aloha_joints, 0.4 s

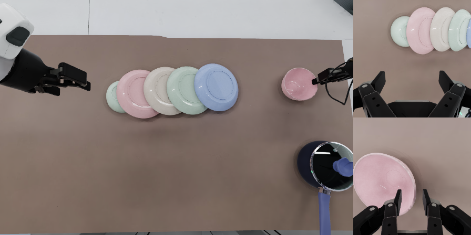R joints -31 46 22 -65 -2 105 -17, 719 -556 72, -2 25 -97, 8 -97 -25, 38. L joints -36 10 27 -88 -20 98 -8, 606 253 292, 1 -26 -96, 7 -96 26, 88. Camera 459 6 755, 17 -2 -99, 0 -100 2
[-0.635, 0.167, 0.464, -1.534, -0.344, 1.719, -0.146, 1.00, -0.543, 0.798, 0.377, -1.139, -0.038, 1.824, -0.303, 0.44]

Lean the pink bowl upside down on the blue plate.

[-0.635, 0.167, 0.464, -1.534, -0.344, 1.719, -0.146, 1.00, -0.538, 0.813, 0.372, -1.197, -0.039, 1.897, -0.301, 0.44]
